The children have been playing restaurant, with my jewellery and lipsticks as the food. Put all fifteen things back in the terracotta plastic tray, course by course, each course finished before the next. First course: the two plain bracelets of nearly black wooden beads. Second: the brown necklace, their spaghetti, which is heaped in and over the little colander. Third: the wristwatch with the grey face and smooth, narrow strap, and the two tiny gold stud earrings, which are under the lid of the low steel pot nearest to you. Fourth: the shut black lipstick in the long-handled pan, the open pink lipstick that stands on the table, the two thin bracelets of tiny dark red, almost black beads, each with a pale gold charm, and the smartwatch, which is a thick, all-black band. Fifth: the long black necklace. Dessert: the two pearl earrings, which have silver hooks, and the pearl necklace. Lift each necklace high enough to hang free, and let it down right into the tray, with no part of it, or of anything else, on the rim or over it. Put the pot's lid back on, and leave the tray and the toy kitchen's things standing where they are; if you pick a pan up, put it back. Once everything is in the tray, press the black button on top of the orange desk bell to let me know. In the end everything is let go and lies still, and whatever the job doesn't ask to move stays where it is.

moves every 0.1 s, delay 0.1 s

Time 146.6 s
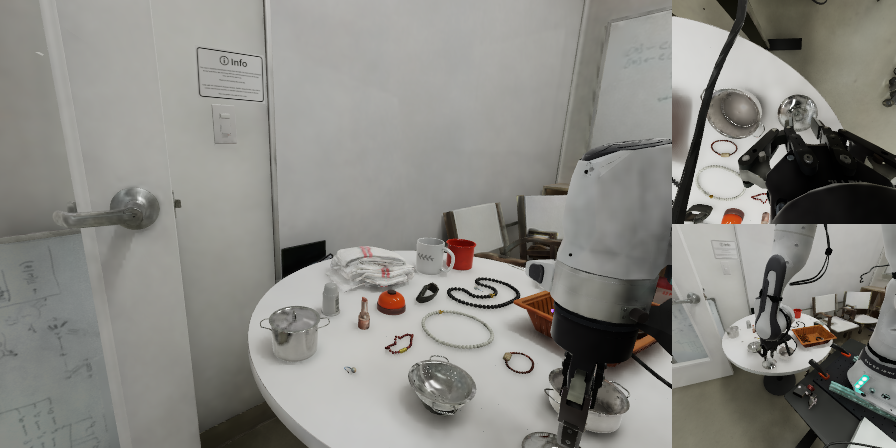C514 R569587334501600499435500424032e624426317

R501497502
R502498502
R502498501
R502498500
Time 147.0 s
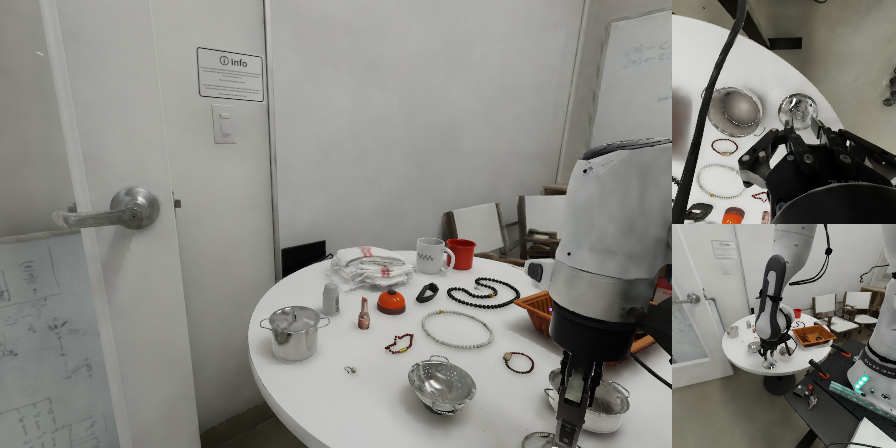C514 R569587334501600499435500424032e624426317

R501498499
R501498499
R501498499
R502498500
R502498500
R502498500
R502498500
R502499499
R503499499
R503500499
R502500499
R501507500
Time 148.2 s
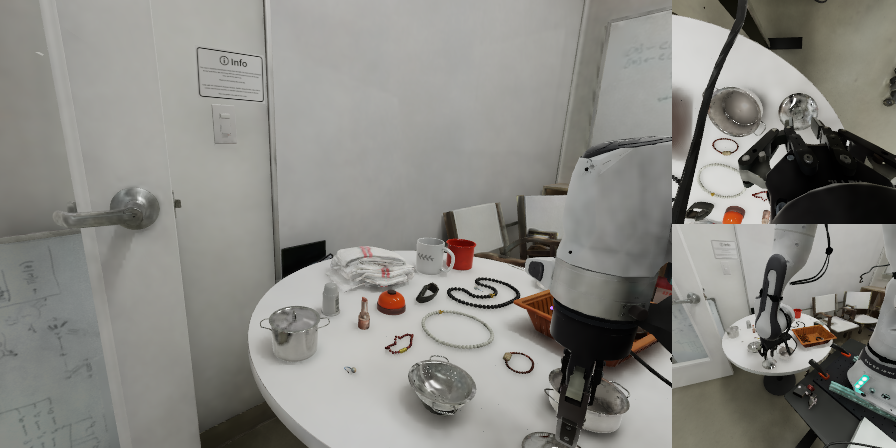C514 R569586334501600499435500424032e624425317

R500513500
R499517500
R498519501
R496520501
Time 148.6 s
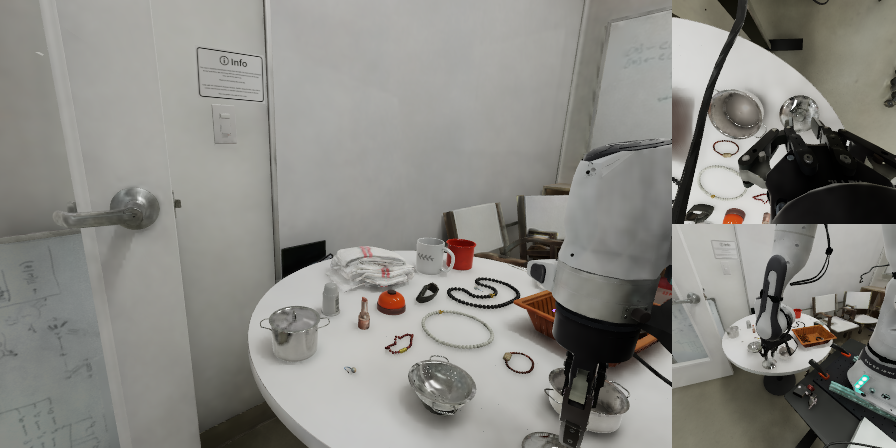C514 R570587334502600499435500424032e624426317

R493520502
R492520502
R490520502
R490521502
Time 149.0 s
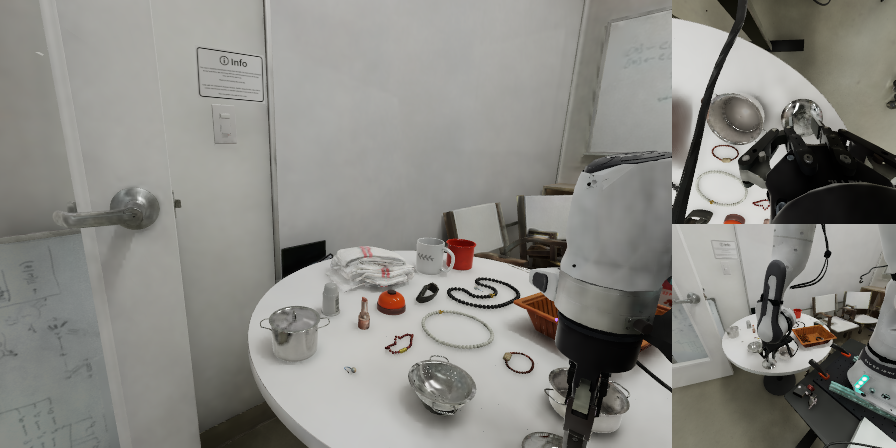C514 R571590334502600499435501424032e622428318

R489519502
R489516501
R489513501
R490511501
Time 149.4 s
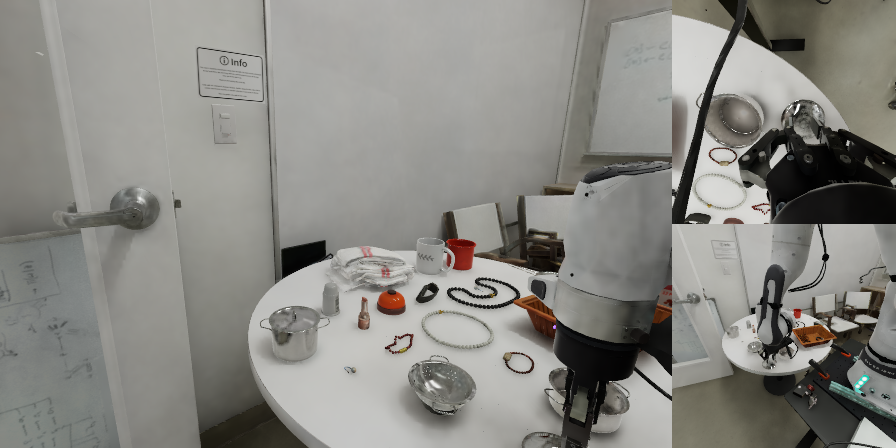C514 R571593334502600500435501424032e620429318

R490510501
R490510501
R492510500
R494508500500500501467
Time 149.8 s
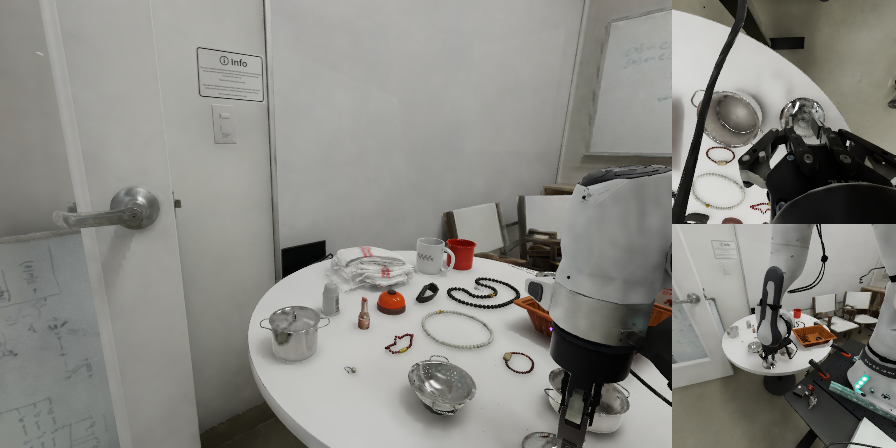C514 R570594334502600500435501424032e619431318

R497505501500500501467
R499501501500500501470
R500498500500500500479
R501498500500500500485
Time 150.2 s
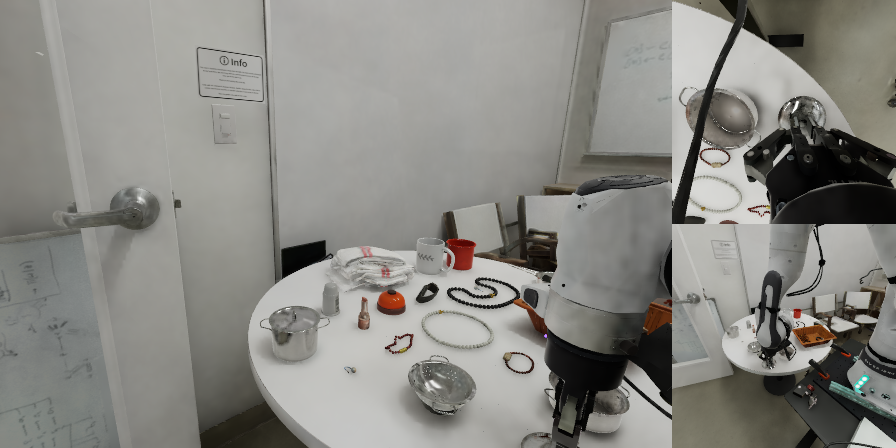C514 R569596334500600500435500424015e618433319

R501498499500500500485
R501498499500500500485
R501498499
R501498499
R501498499
R501498499
R501498499
R501498499
R501498500
R501498500
R501498500
R501498499
R502498499
R502498499
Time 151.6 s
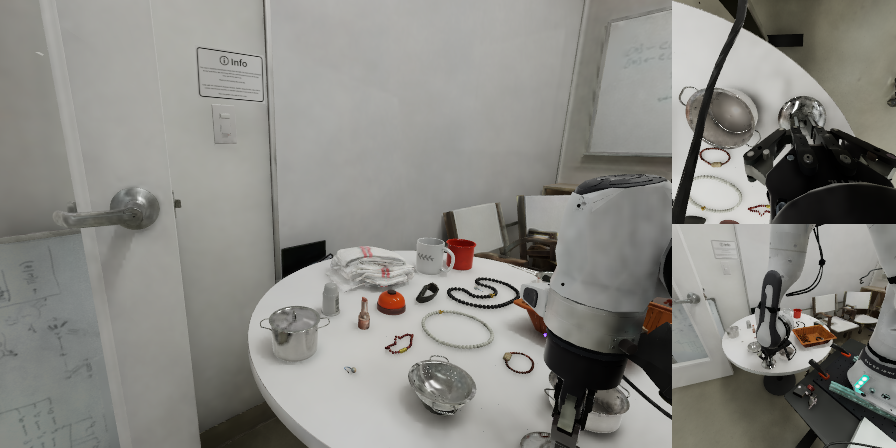C514 R568596335500600500435500424015e618433319

R502499499
R502499499
hold
hold
hold
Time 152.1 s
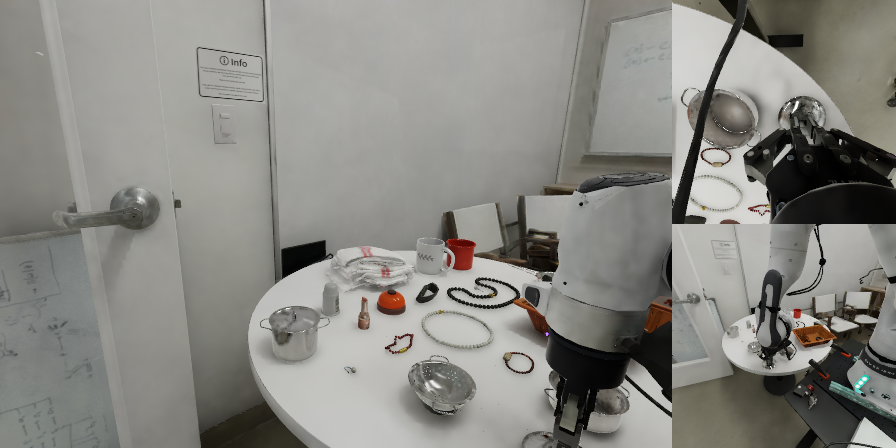C514 R569595334500600500435500424015e618432319

hold
R500488501
R500477501
R502459503
R506445504
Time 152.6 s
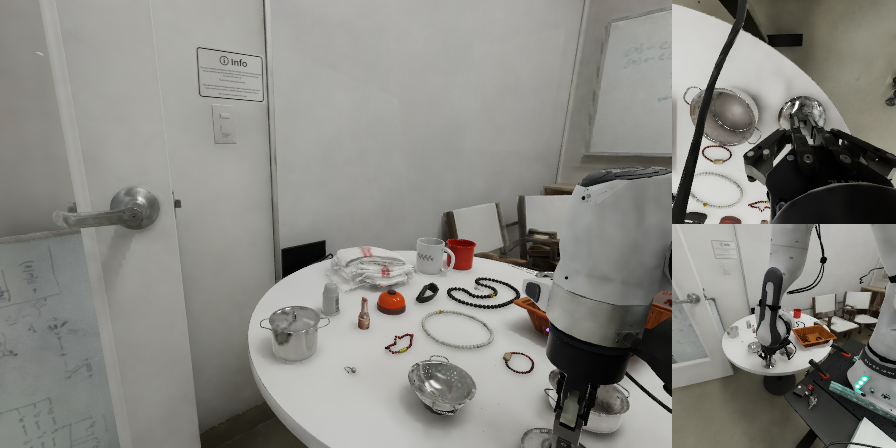C514 R568593334499600500435499424015e620430318

R518440514
R528440522
R538457530
R542474533
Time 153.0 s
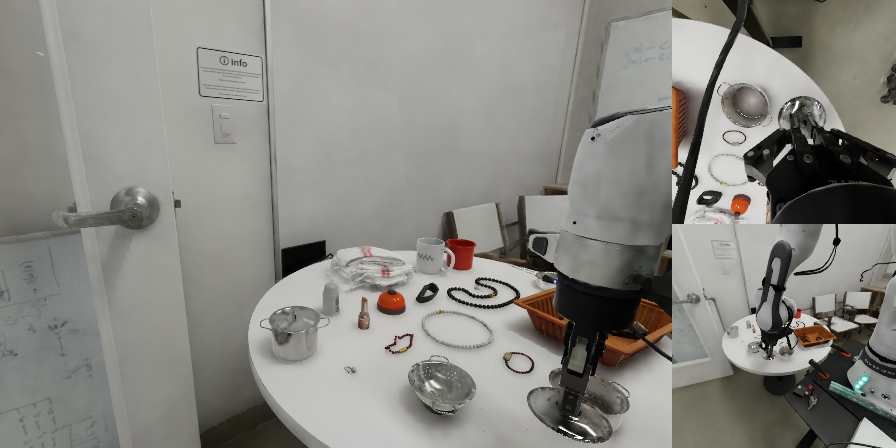C514 R571577338499600500435499424015e631420317

R543494535
R540506534
R527509526
R520513523
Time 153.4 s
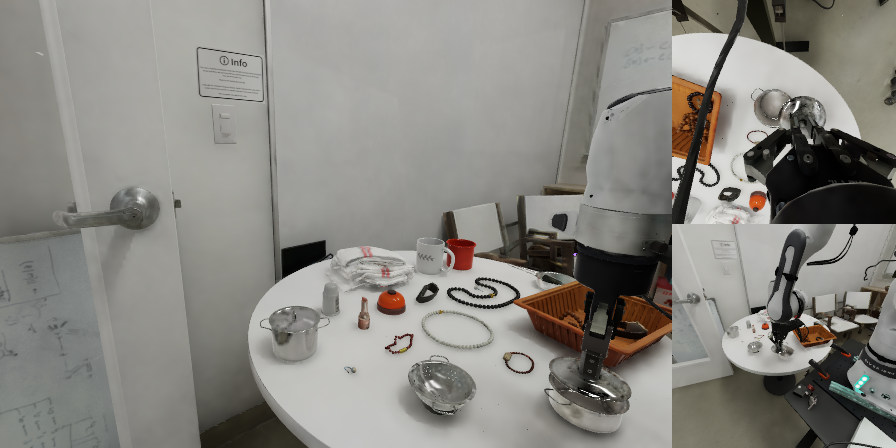C514 R583574347501600499435500424015e639415319

R514515519
R512517518
R509518516
R506518514
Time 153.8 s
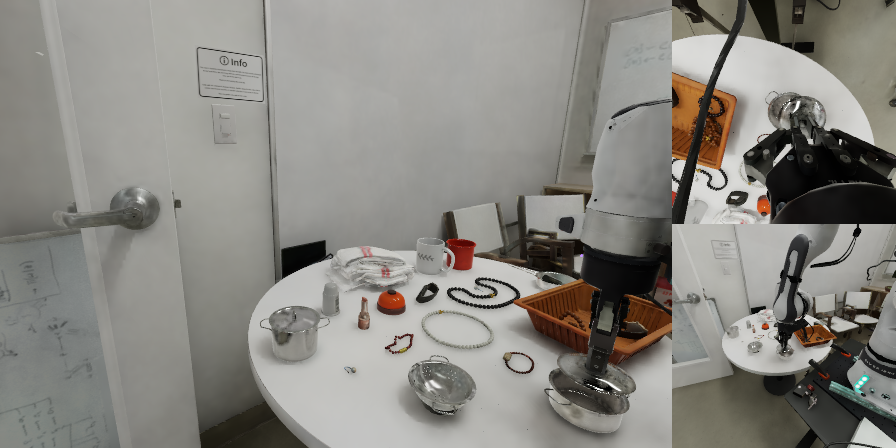C514 R589576352501600499435500424015e639415322

R502518511
R500517509
R499517508
R499516508
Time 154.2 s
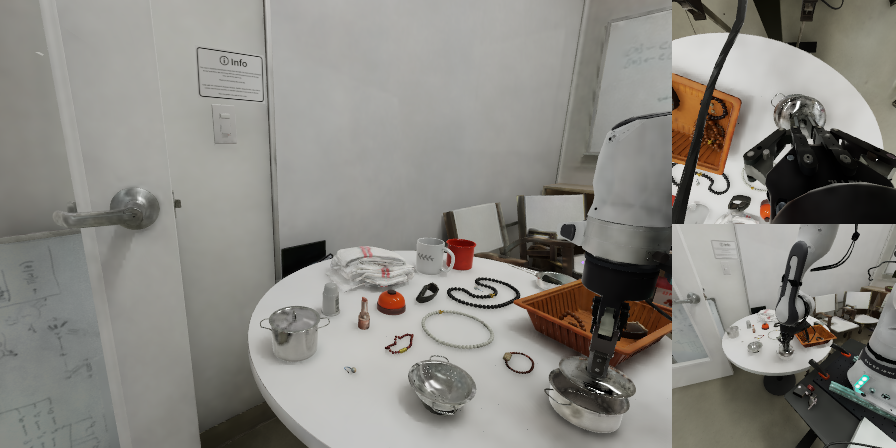C514 R591579354501600500435501424015e637417325

R499516509
R498516509
R497513508
R495511507
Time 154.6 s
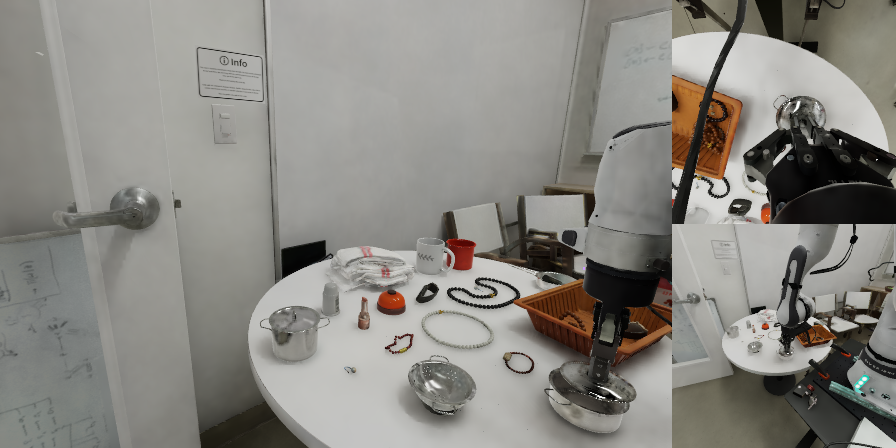C514 R593582355501600500435501424015e636418326

R494509507
R493507506
R493507507
R493507507
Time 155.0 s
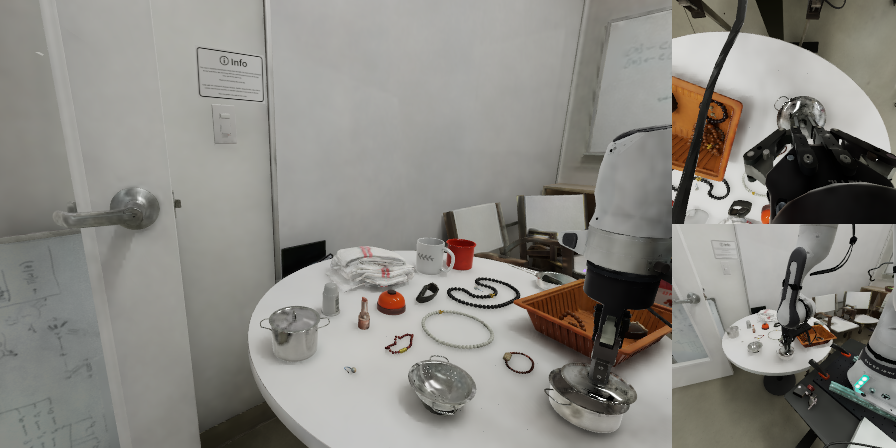C514 R593582355501600500435501424015e635419327

R494507506
R495506505
R497504502
R498502501
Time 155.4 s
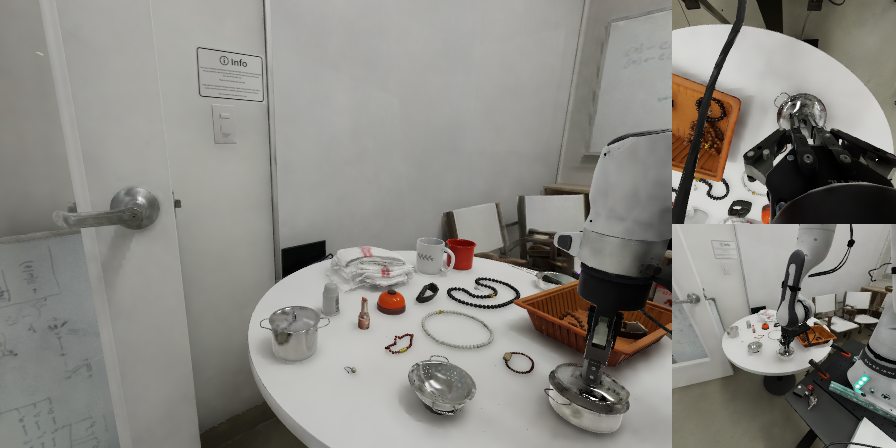C514 R592584356500600500435500424015e634420328

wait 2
R501498499
R501498499
R501498499
R501498499
R501498499
R501498499
R501498499
R501498499
R501498499
R501498499
R501498499
R501498499
R501498499
R502499499
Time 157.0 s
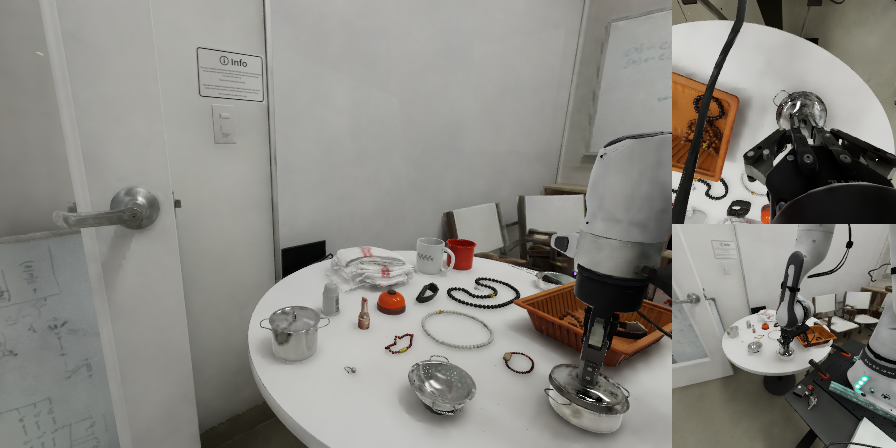C514 R591584357500600500435500424015e634421329

R502499499
R500500499
R498500499
R497502500
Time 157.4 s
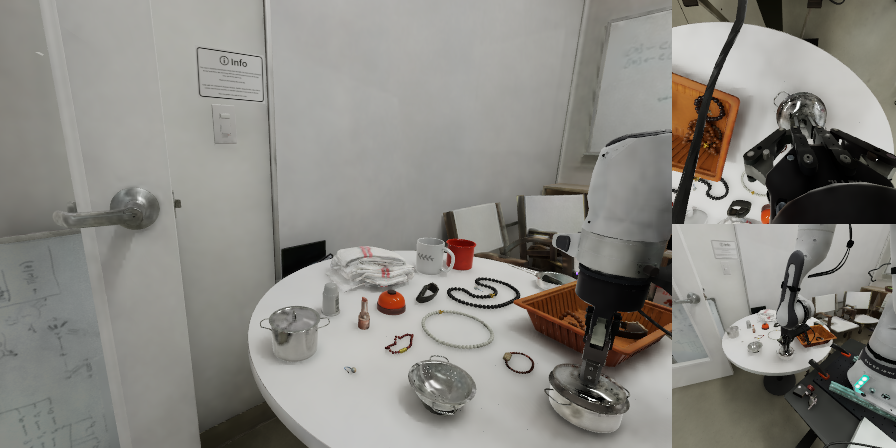C514 R591584356500600500435500424015e634421329

R498504500
R498506500
R498507500
R498508499
R499509499
R499509500
R499508500
R499508501
R499508501
R499508501
R498507501
R498505501
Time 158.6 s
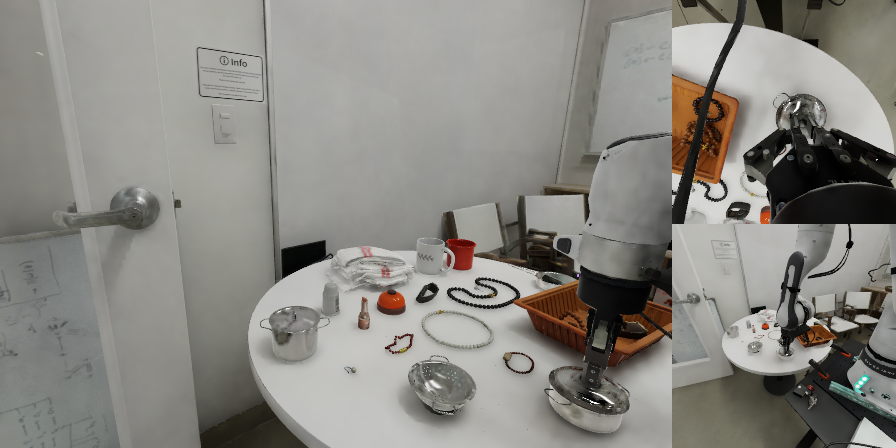C514 R591585356500600500435500424015e633421329

R497503502
R496501502
R496501502
R498501501
